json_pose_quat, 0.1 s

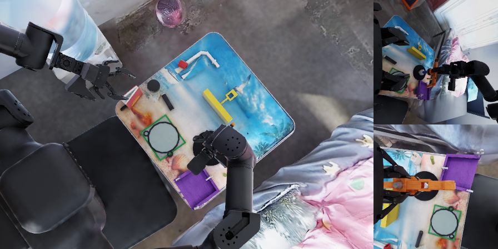R 441 -151 180, 0 1 -100, -16 99 1, 28. L 328 169 347, 51 -72 -48, -85 -49 -16, 67. Camera 313 -153 1497, 7 9 -99, 78 -62 0
{"right": {"position": [0.441, -0.151, 0.180], "rotation": [0.001, -0.078, 0.997, 0.005], "gripper": 0.028}, "left": {"position": [0.328, 0.169, 0.347], "rotation": [0.192, 0.723, -0.465, 0.473], "gripper": 0.067}}

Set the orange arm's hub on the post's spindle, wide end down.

{"right": {"position": [0.440, -0.151, 0.178], "gripper": 0.046}, "left": {"rotation": [0.192, 0.723, -0.465, 0.474], "gripper": 0.068}}
